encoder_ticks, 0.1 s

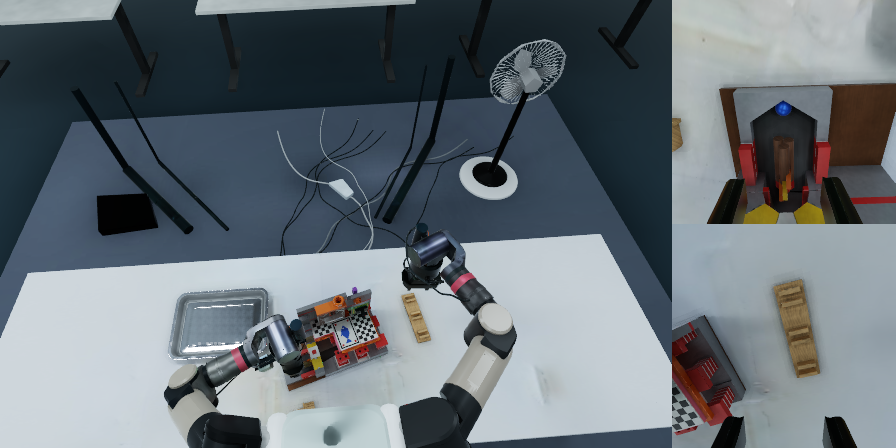R joints -86 -66 56 -70 -85 89 -60, 463 -308 237, -1 0 -100, -8 -100 0, 47. L joints -53 45 -46 -113 51 94 -82, 293 119 99, 1 -4 -100, 97 26 0, 47. Camera -96 -14 1426, 57 -3 -82, -8 -100 -2
1074,1300,2681,1254,1077,3062,1365,47,1444,2558,1522,759,2626,3119,1118,47

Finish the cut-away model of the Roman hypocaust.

1072,1300,2685,1254,1074,3059,1366,48,1433,2584,1514,741,2648,3112,1103,48
